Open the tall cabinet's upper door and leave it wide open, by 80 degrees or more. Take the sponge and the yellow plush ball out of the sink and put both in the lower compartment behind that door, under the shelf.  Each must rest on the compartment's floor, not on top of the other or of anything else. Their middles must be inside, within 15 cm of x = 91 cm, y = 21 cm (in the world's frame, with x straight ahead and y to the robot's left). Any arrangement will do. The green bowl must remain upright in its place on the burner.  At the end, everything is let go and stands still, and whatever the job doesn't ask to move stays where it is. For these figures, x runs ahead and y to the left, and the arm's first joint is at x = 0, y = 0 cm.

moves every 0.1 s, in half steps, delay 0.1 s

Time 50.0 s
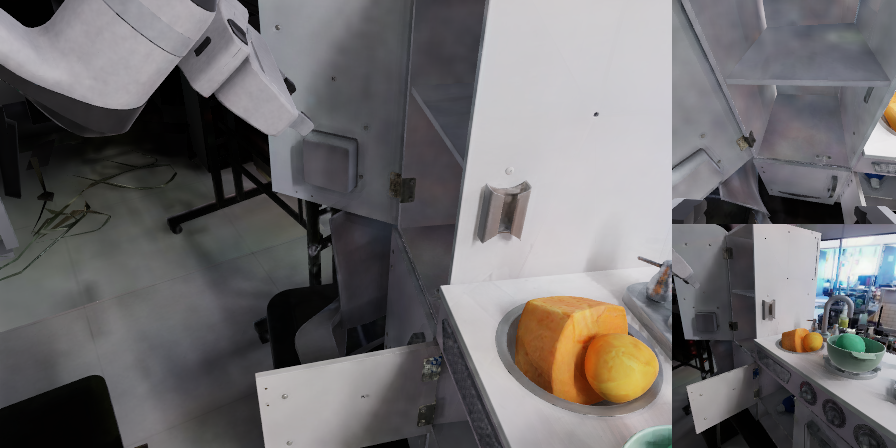C535 R491567409565573523521513403076e405480311

R566500341527576520500
R563500343527576520500
R564500345529576521500
R572508356529578521500
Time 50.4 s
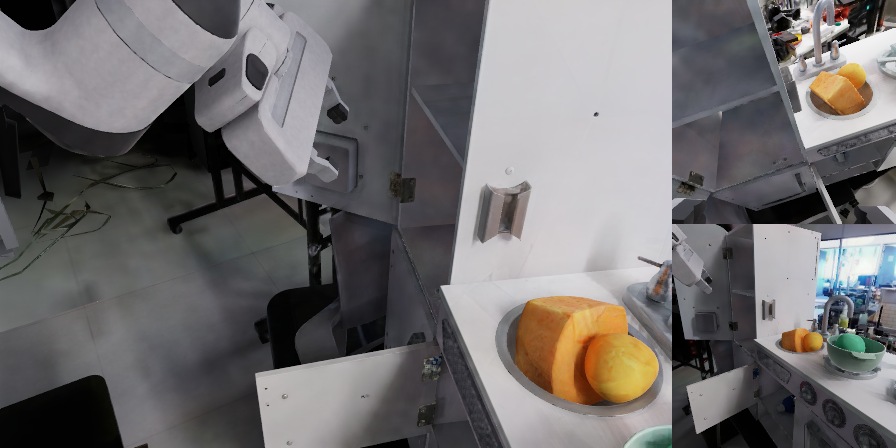C535 R502568386563577510482527406076e405477303

R580514366529578521500
R597526386527576520500
R613538402527576520500
R633554423527576520500
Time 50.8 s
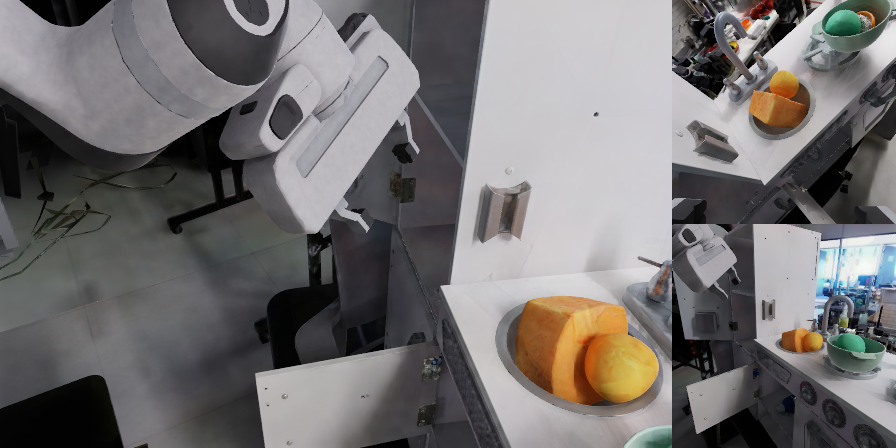C535 R514570365556583500444537426076e407477299

R655566441527576520500
R663572457523572517500e601584591
R663574469520568516500e607596592
R655570484514552513500
